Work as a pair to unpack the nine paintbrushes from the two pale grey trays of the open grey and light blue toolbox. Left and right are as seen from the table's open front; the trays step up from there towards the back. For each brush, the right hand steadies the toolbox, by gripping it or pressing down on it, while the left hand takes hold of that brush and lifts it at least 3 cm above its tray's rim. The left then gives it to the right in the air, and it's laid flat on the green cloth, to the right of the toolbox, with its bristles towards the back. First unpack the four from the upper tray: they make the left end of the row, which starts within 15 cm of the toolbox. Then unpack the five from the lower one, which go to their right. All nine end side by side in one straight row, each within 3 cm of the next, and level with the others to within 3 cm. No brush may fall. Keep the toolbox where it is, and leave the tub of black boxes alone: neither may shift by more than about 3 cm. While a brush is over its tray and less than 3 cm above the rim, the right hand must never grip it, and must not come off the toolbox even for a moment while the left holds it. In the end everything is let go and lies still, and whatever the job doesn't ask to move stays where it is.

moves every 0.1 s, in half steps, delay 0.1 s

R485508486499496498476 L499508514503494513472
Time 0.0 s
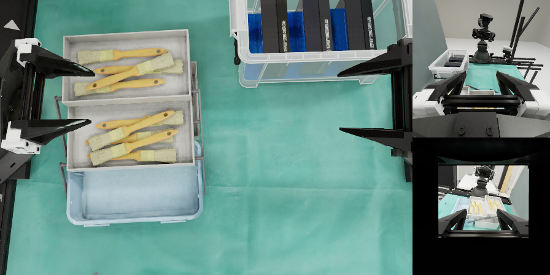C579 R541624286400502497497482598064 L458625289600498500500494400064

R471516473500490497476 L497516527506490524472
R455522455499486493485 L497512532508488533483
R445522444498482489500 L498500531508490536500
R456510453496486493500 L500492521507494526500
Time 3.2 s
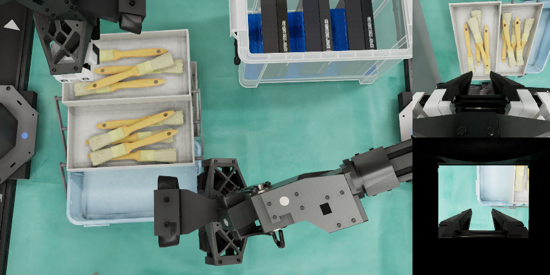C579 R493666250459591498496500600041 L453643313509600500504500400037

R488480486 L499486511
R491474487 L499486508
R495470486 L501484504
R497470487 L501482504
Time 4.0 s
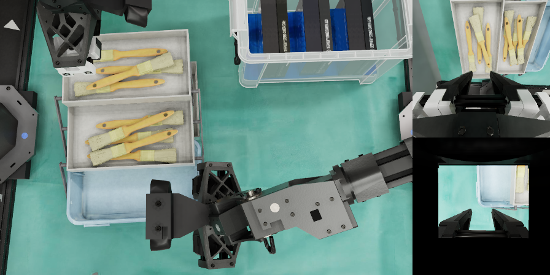C579 R491666249461592500497499600041 L453643315507600499505498400037

R499482498 L498492501
R497486500 L498494501
R498488501
R500494500
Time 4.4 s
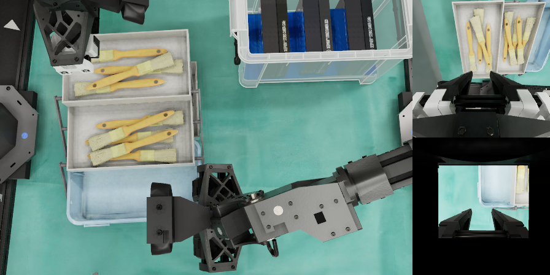C579 R491664249459591500496499600041 L453642315508600499505499400037

hold
hold
hold
hold
R493518498 L506522495500492506487
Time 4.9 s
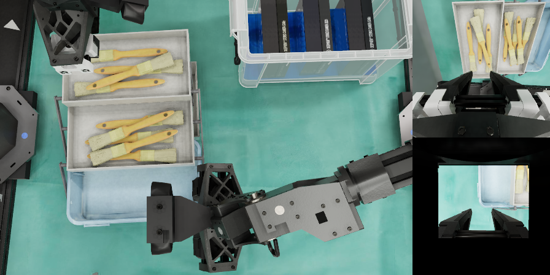C579 R491664249459591500497499600041 L453642315508600499505499400037

R483534496499498498500 L512544489498482507487
R472560493 L514564485496470511493
R465584494500496497500 L511576482496464514500
R473566500 L507556486498476513500
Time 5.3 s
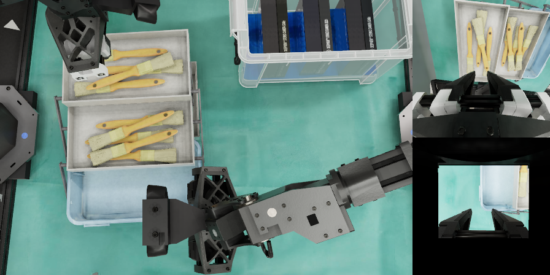C579 R487670247458591498495500600041 L455648314505600499522498402024

R473564500 L501558489499480511500
R472566501 L498562491499480511500
R474566501 L496560493499482511500
R483558507 L496556493499492508500
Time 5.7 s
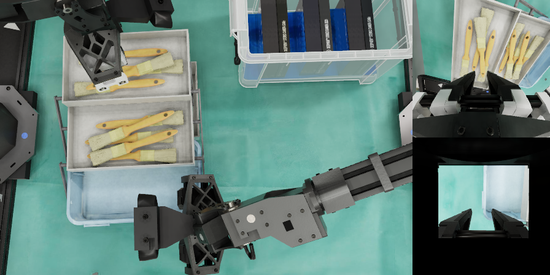C579 R484677245458591498494500600041 L456655313502600500533499405024

R489550509 L495552494500498506500
R494544511 L495550494
R498542513 L493542495
R501538513 L492534494
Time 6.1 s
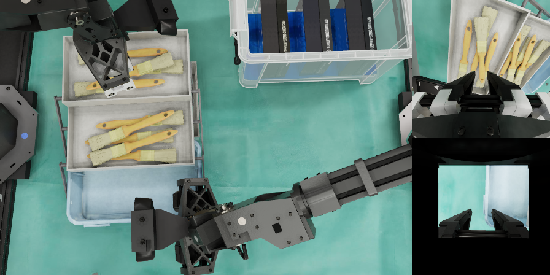C579 R482682244457590497493500600041 L457662313501600500535500406024

R502532514 L492530494
R505530514 L492530494
R506528516 L492530494
R505526514 L492530494
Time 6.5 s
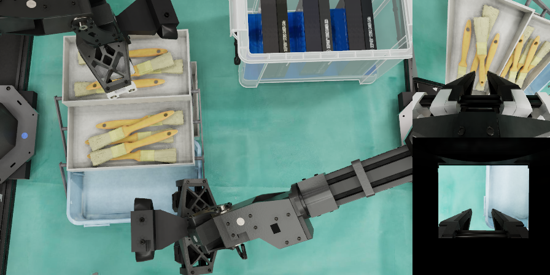C579 R481683244457590497493500600041 L456665313501600500535500406024

R505526514 L492530494
R503522513 L492524494
R501512510 L492518494
R501508507 L492516494
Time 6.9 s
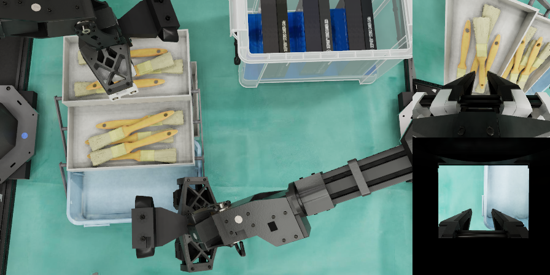C579 R482686245459591498494499600041 L457667313501600500535500406024

R501504502 L492516494
L493510495
L496506495
hold
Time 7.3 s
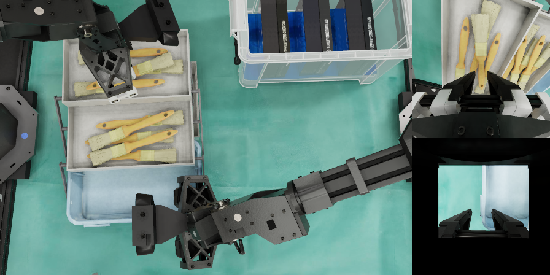C579 R482686246459591498494499600041 L456668313499600500535500406024

hold
hold
hold
hold
R500498503500498500467 L501512502
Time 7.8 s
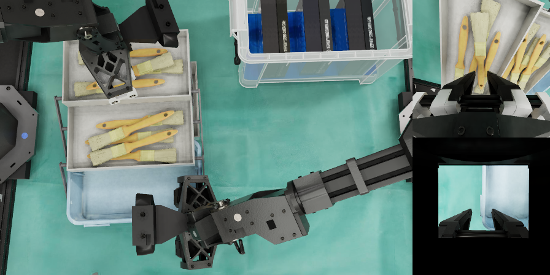C579 R482686246459591498494499600041 L455669312498600500535500406024

R498498507500498500467 L503526503500498500500
R498498507498500501480 L501526502
R500498506 L501520502
R501500507 L501510502
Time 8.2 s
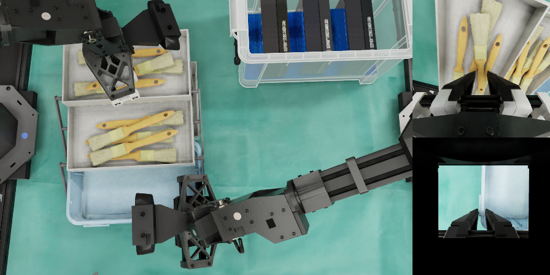C579 R482687246459591498494500600011 L456673312498600500535500406024

R501498507 L501506502
R501498504 L498506501498500501482
R501498504 L498506501498500501482
R501498504 L497506505500500500490
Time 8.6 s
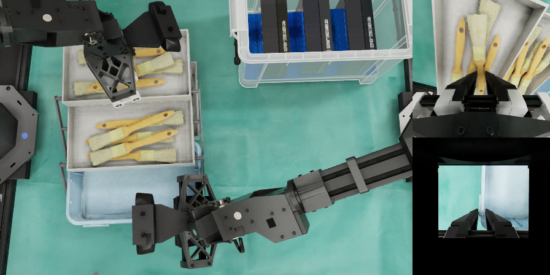C579 R482687246459591498494500600011 L456673312499600499535499406014

R501498504 L495506507501498502495
R500498506 L497504508501498502495
R500498503 L497506508501498502495
L497484508
L495464507
L501434507502498496490
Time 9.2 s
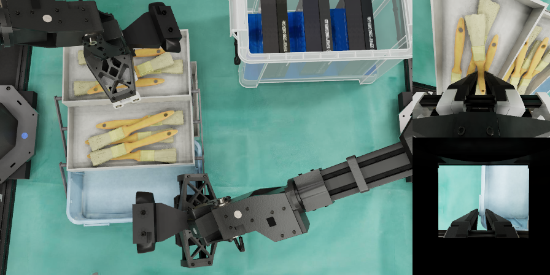C579 R482687247459591498494500600011 L455672311496600499535500406012

L508410506504498489490
L511410506505496488490
L515408502506492479490
L519406497508492469490
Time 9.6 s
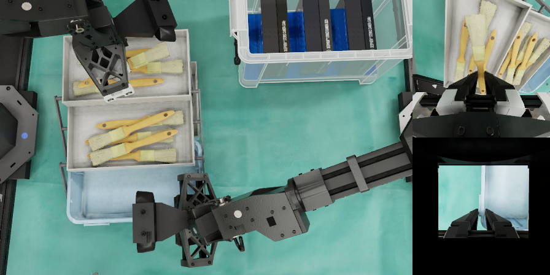C579 R482687247459591498494500600011 L456660312501600500537500407012

L519418497508494469490
L525420492508494464490
L531418486508492458490
R498498501500500500530 L538416480509494452490
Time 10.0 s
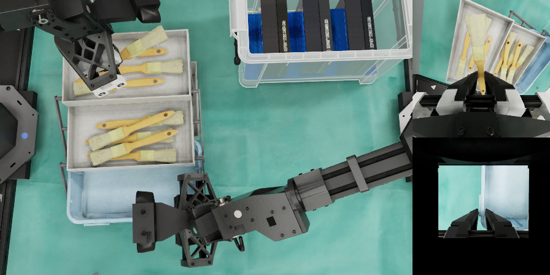C579 R482687247459591498494500600011 L459648310519598505541497409012

R500500500500498500530 L541422477507494451490
R511476501497500503520 L541434474506496452490
R524452500495500507500 L540444473503496452490
R532426506488504516500 L538458474501498456490
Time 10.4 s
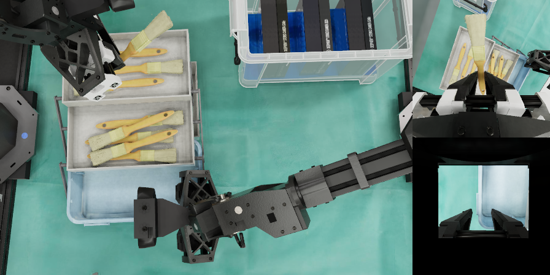C579 R483686248460591498495500600039 L465638306543590509543489410012

R536418514480506526500 L540466476501500459490
R529434515480506523500 L531474481501500467490
R530438522479510524509 L532476479498500467490
R534440526478512527509 L535478480496500466490
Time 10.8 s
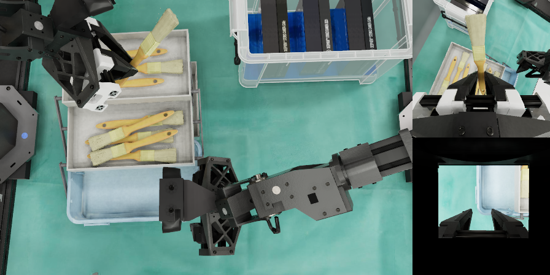C579 R489674251449585491497509600041 L471633302561579510541479411012

R531444523481510524505 L532482479498500470490
R531446526481510524500 L534484478496500469490
R535446531480512526500 L537486478495500467490
R531452529480512523500 L534486481496502469490
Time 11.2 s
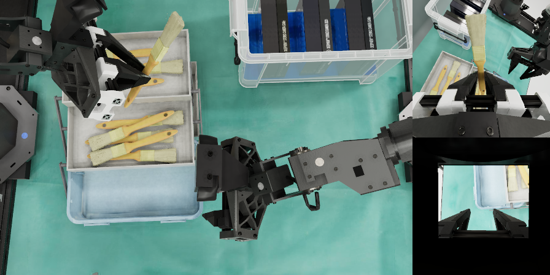C579 R496663257435574485503522598047 L477632298576565508537468412012

R529454533481514524500 L535488480495502467490
R533452538480516526500 L538490480494502466490
R528460532484512522500 L535490482493502471490
R526460536483514523500 L538494483492500470490
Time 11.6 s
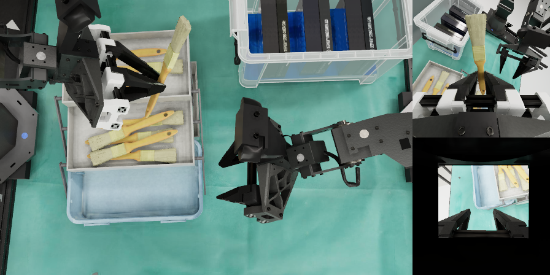C579 R502654264423562484507533594047 L483630295586550505529459414012

R529460541481516527500 L542498481489500467490
R521470532486512523500 L534498484493502471490
R520468535487512525500 L536498484492502470490
R522466540484514527500 L544496483490502464490
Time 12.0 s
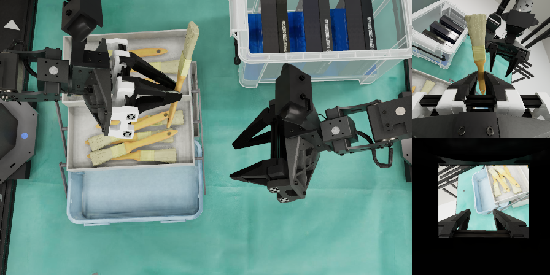C579 R507646271413548486510543590047 L489631292594535503522449417012

R518462548479518534500 L549498483487502458490
R513464545482516534500 L546498483488502460490
R507482529489510523500 L533496489493502471490
R499488520492510521500 L530494492493502477490
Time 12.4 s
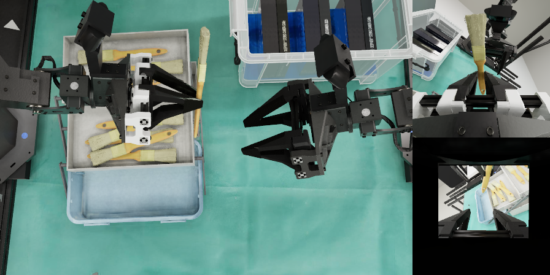C579 R510639278405530491509554584047 L496631290599516501511440421012

R495494515490508519500 L533496495493502480490
R492494515490508519500 L533496495496502480490
R493500514493508514500 L529490496498502483490
R487508509494506511500 L519486497499500487490
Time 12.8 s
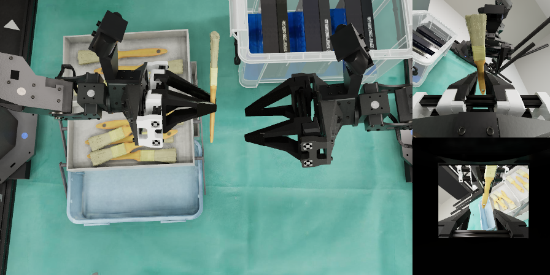C579 R510635282402517495506560580047 L500633289600507500504435424012

R481514503495504510500 L511482498501500492490
R479516503497504508500 L509480498500500494490
R479514503497504508500 L507480499
R479514503497504508500 L507482502
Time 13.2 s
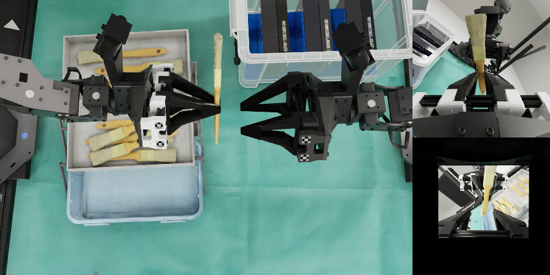C579 R508634284400508499504564577047 L502633289600504500503434425012

R480514502498502507500 L506482500
R485516498 L506484500
R489514496 L503490500
R490516495 L501494502
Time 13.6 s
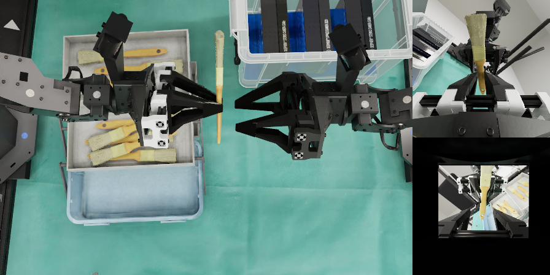C579 R506634285400504500502564576047 L502631289600503500502435424012

R490516495
R490516495
R493508495
R496504495
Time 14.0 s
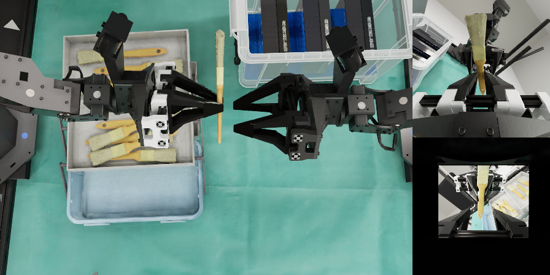C579 R506635285400505500503564577047 L503631288600502500501435424012

R497498497
R497498497
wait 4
R492498497495498507500
R488498495491498514500
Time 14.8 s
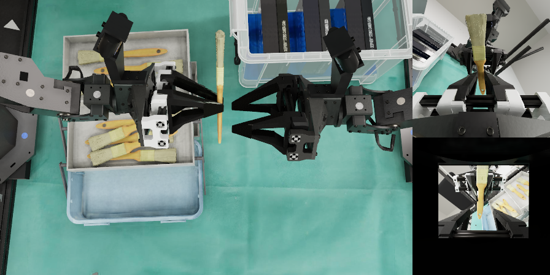C579 R505636284400504500503565576047 L503631288600502500501435424012

R483496496490498516500
R487498498492498512500
R487498498497498508500
R487500501
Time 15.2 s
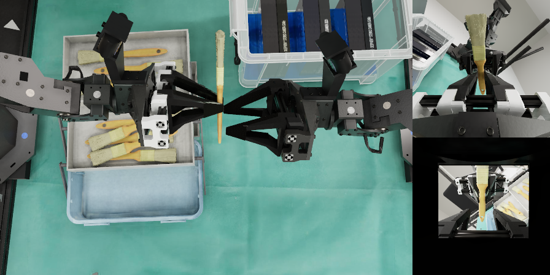C579 R503635283400497498496569573047 L503631288600502500501435424012

R486496502498500504500
R490498501498500501460
R497500503498502501460
R500500506500502500471
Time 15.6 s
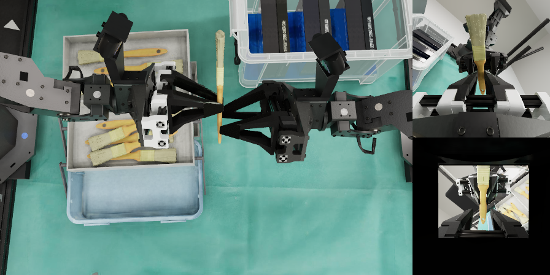C579 R501635283400495498495569572025 L503631288600502499501435424012

R501498502500500500491
R500498503500500500492
R501500502500500500492
R500498500500500500493
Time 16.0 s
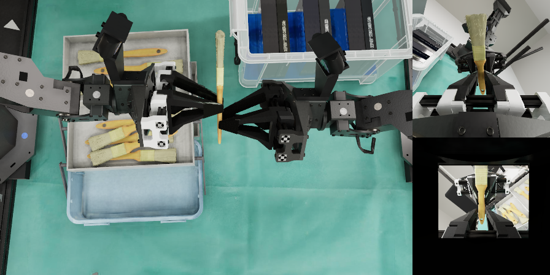C579 R500635283400495498495569572015 L503630288600502499501435424012

hold
hold
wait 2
L500502500500500500517
L500502500500500500517
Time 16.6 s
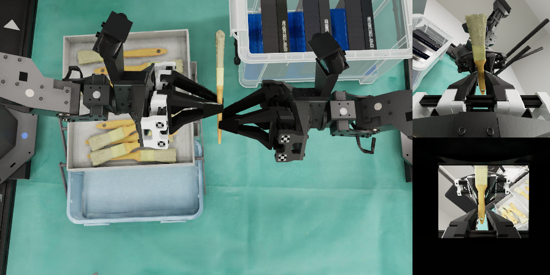C579 R500635283400495498495569572015 L503630288600502499501435424014

L500502500500500500513
hold
hold
L500504500
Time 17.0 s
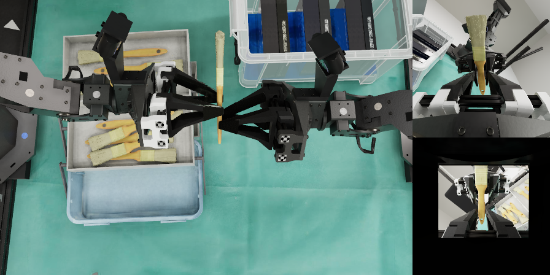C579 R500635283400495498495569572015 L503630288600502500501435424027

L500504500
R520502498497500497490 L482504500501500502509
R538504498495498494490 L463504501503500503509
R544512493486496481490 L452502503512500516505
R539522487478494469490 L447502504519500528500
R531528478474494462490 L451504505525500537500
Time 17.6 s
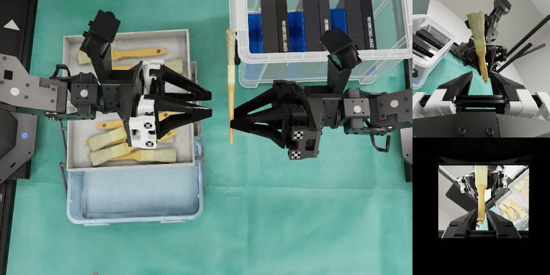C579 R506635283400503497500575566015 L496630289600510500506440420036

R527532471476492460490 L454508506524502540500
R522534465474492459490 L457508509523502541500
R518530463476494460490 L461498510523504538500
R514530458478494460490 L462496515523506538500
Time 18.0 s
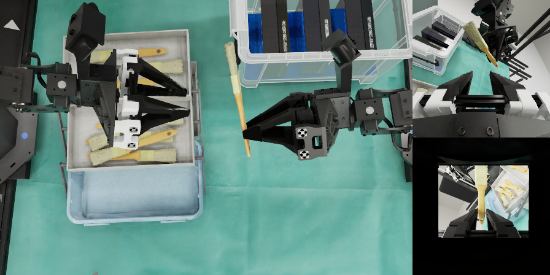C579 R510640278404525491517583552015 L488633290594534502517456412036

R510530454478494460490 L462498515523506538500
R507534451480496459490 L464500516519506539500
R506534449483496459490 L464498516519508539500
R503542446484498455490 L462498520520510541500
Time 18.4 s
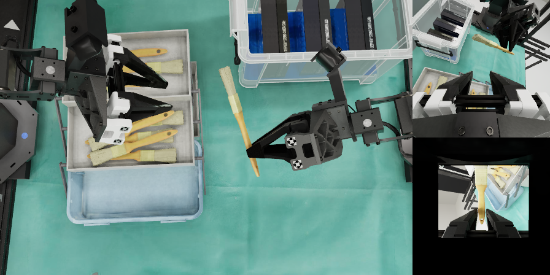C579 R512644271412545486536584541015 L482635293583556503521475406036

R501546443483498454490 L462498523517508541500
R499552442483502454490 L460500524516508542500
R500554439486504454490 L460500524514510541500
R498558438490504453490 L460506527511512543500
